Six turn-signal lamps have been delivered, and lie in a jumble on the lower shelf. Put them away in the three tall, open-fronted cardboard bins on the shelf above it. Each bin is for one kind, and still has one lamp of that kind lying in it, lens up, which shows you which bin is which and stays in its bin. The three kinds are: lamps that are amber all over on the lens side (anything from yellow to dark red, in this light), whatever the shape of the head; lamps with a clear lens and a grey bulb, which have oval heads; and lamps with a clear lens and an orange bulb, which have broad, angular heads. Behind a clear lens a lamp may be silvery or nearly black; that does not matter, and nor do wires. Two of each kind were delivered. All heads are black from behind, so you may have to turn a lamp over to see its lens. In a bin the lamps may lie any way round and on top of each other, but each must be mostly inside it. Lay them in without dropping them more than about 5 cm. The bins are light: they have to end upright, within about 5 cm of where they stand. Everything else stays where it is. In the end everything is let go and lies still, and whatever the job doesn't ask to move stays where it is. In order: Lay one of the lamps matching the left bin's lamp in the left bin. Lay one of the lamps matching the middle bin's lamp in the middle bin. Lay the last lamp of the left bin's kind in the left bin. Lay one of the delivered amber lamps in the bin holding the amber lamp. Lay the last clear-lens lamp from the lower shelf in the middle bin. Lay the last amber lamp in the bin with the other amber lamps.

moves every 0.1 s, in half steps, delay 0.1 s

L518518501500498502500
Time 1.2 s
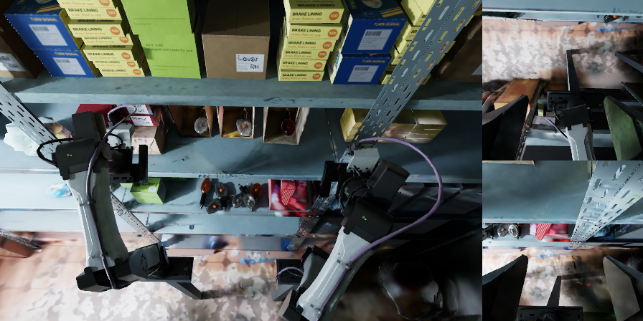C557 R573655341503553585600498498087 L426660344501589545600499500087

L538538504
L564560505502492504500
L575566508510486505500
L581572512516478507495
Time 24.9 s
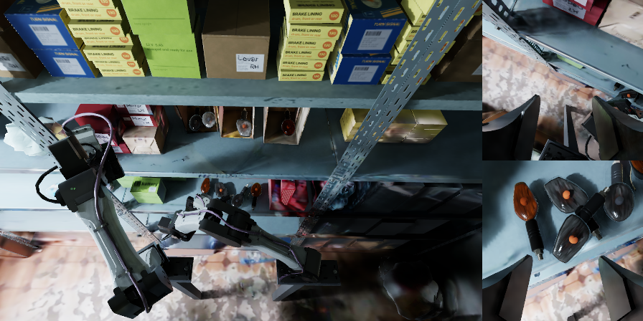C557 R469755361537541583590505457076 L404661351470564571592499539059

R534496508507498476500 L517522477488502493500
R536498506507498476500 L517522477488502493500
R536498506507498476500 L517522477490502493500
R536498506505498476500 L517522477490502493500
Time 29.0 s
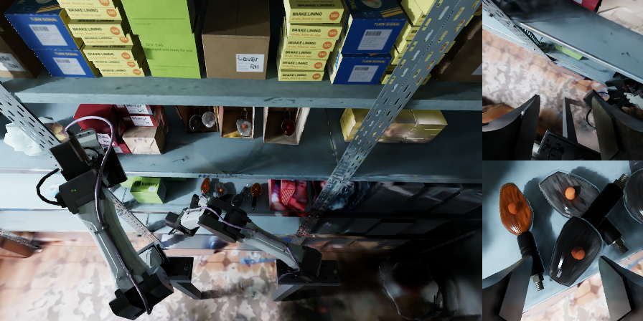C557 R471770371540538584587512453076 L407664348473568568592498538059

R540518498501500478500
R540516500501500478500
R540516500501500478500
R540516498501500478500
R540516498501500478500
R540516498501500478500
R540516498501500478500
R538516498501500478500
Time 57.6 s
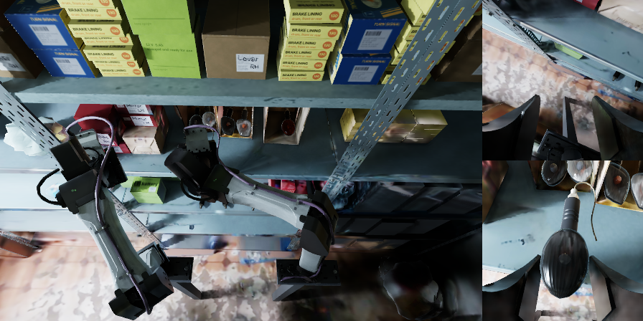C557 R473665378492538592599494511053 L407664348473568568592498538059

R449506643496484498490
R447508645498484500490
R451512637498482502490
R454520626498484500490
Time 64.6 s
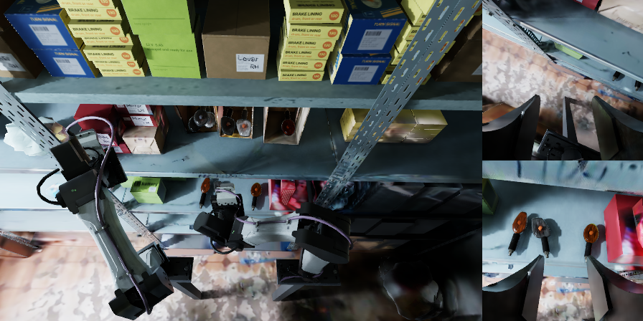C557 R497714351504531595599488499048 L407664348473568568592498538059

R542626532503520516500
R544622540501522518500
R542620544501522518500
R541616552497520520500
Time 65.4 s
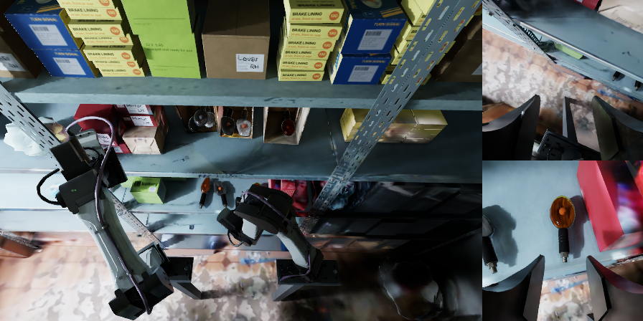C557 R519754365528538588596492473048 L407664348473568568592498538059

R490556547495498514500
R482536531497494510500
R483522515498492506500
R484516505498492504500
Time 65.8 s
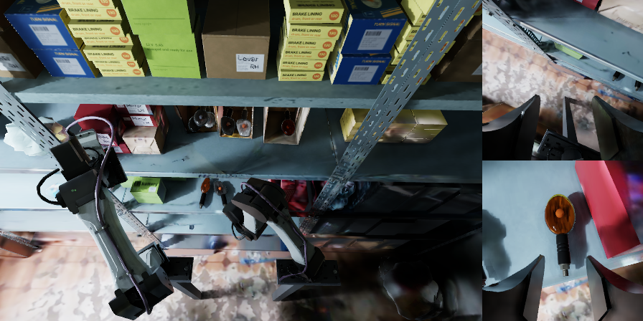C557 R519758369527540588596496472048 L407664348473568568592498538059

R488516503498494502500
R492518500496494500500
R494520498496494498500
R494520498496494498500
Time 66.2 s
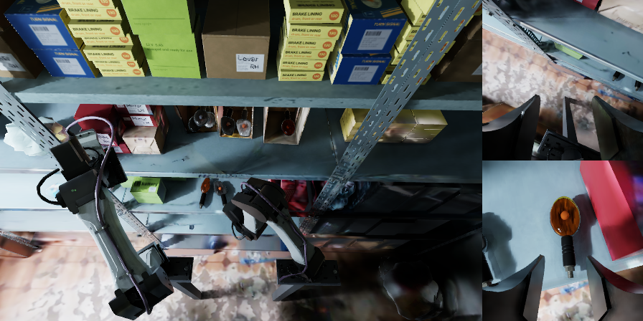C557 R518757370526539588596498473048 L407664348473568568592498538059

R496520498494496498500
R496520498494496498500
R496520498494496498500
R496520498494496498500
R496520498494496498500
R496520498494496498500
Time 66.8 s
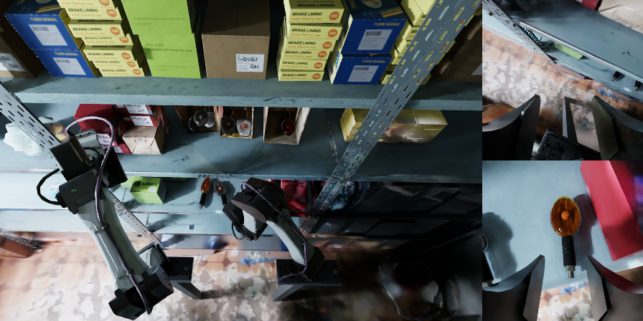C557 R518757370525539588596499473048 L407664348473568568592498538059

R498518498496496498500
R502514496
R502506498
hold
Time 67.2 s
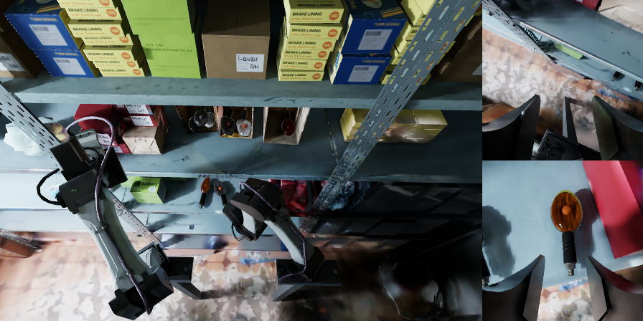C557 R517760369524541588597497474048 L407664348473568568592498538059

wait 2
R504512510
R511524515500498500500
R515542525
R512550533500496502500
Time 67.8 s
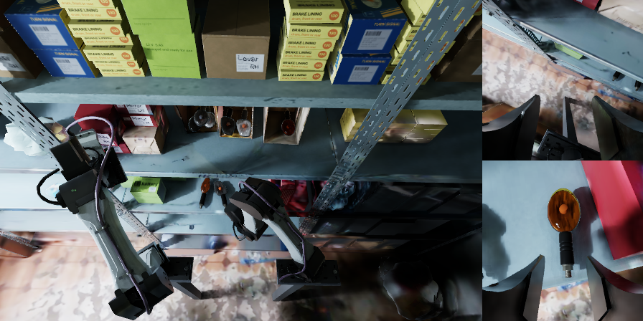C557 R520764371526542587596495474048 L407664348473568568592498538059

R500546538504494504500
R494540536504494506500
R488524531506494506500
R485514527506496506500
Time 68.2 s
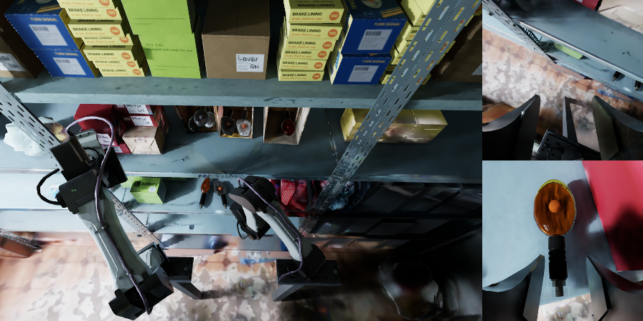C557 R522773375525543587597495475048 L407664348473568568592498538059

R487504517504496504500
R491500510
R494498506502498504460
R496498504502500504460
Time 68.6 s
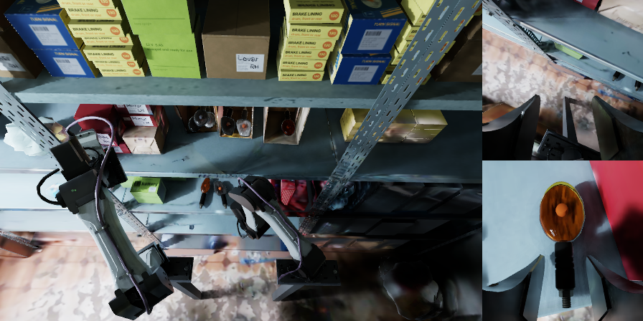C557 R521774377523542588597495476031 L407664348473568568592498538059

R496498504502500502469
R498498504502500502480
R498498502502500502480
R498498502502500502480
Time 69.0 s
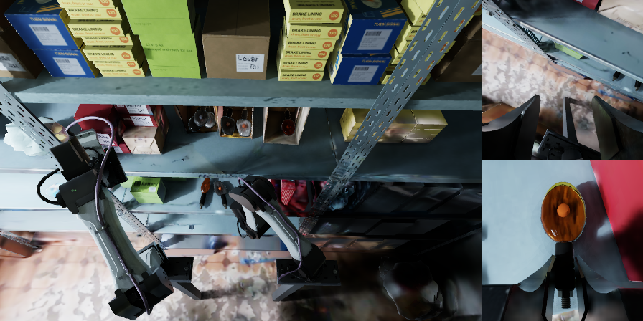C557 R521773376523542588597495477021 L407664348473568568592498538059

R498498502
R498498504
R498482502
R498464500
R498442498
R496418500
R492406506
R488410507504502504490
R496442500
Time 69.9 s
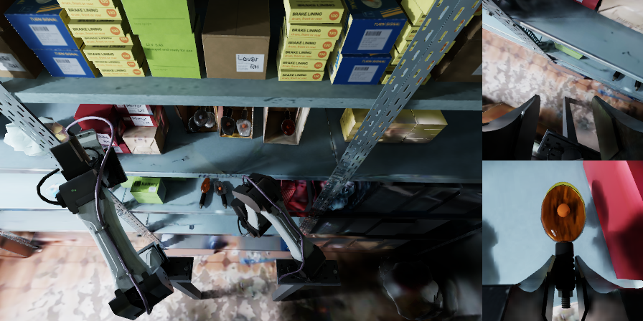C557 R520761377522541588597498477021 L407664348473568568592498538059

R502470494
R508488492
R506488494
R504486496
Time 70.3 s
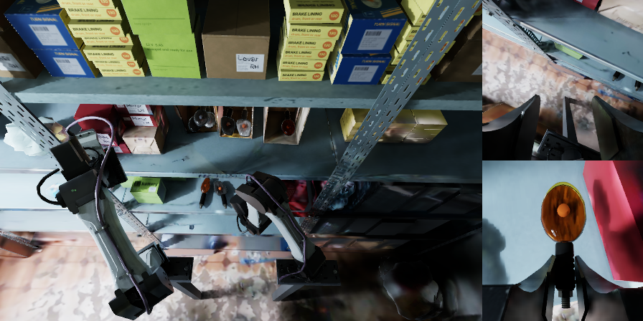C557 R521761377523542588597496477021 L407664348473568568592498538059

R500484498
R500484498
R500482498
R500482498
R500482498
R500482498
R500482498
R500482498
R500482500
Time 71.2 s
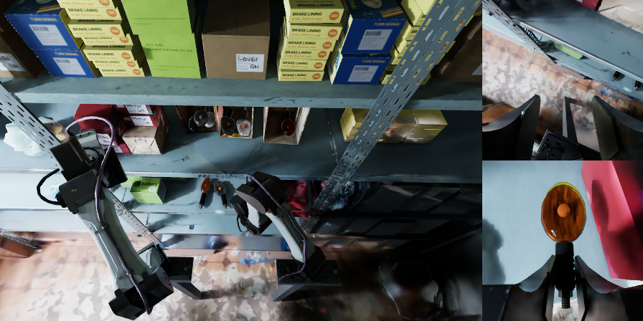C557 R522761376523543587597495477021 L407664348473568568592498538059

R498484504504502504490
R498490504
R502494502
R500494502
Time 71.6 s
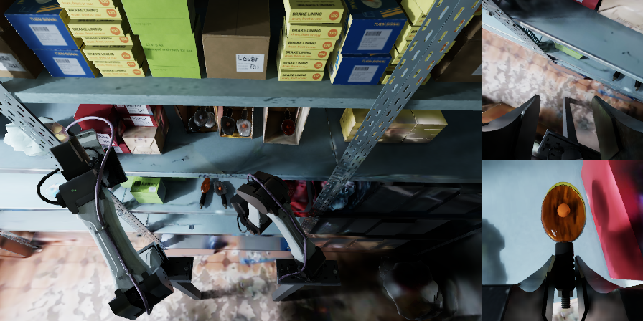C557 R521759376523543587597496477021 L407664348473568568592498538059

R500496502
R498494502
R500494502
R500494502
R500494502
R498494502
R498494502
R493478482502500500490
R488460463502498498490
R481436435504494496490
R476422419506492494490
R483416407508492492490
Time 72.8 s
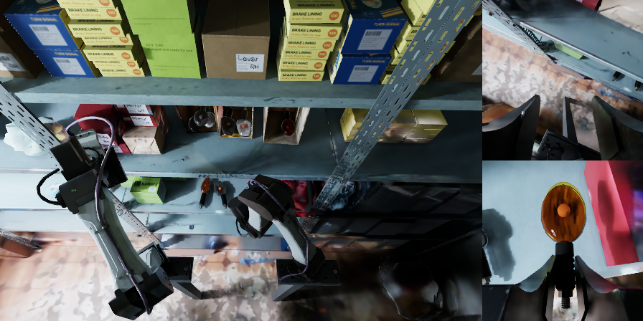C557 R517751368517542589598496483021 L407664348473568568592498538059

R495416402507492488490
R505412404507490486490
R513410405507488484490
R524406411507484484490
